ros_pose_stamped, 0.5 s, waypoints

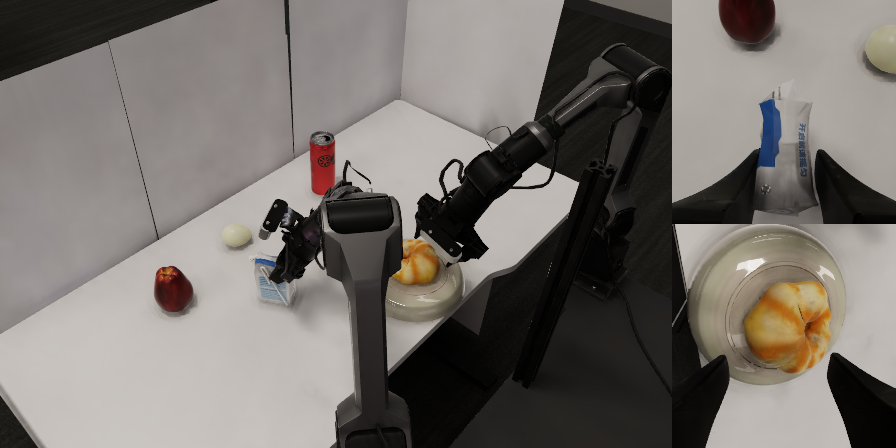R 189 -71 123, 34 3 -94, 94 5 34, 71. L 378 146 87, 48 30 -83, 51 -86 -2, 37. Camera -243 617 909, 52 -52 -68, -71 -71 0
right_pose: {position: {x: 0.1894, y: -0.0713, z: 0.1227}, orientation: {x: 0.675, y: 0.717, z: 0.130, w: 0.114}}
right_gripper: {position: 0.0706}
left_pose: {position: {x: 0.3781, y: 0.1458, z: 0.0873}, orientation: {x: -0.921, y: -0.252, z: -0.282, w: 0.087}}
left_gripper: {position: 0.0368}

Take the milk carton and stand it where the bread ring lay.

right_pose: {position: {x: 0.3135, y: -0.0736, z: 0.1851}, orientation: {x: 0.683, y: 0.621, z: 0.377, w: 0.081}}
right_gripper: {position: 0.0698}
left_pose: {position: {x: 0.3761, y: 0.1431, z: 0.1112}, orientation: {x: -0.931, y: -0.228, z: -0.271, w: 0.087}}
left_gripper: {position: 0.0000}
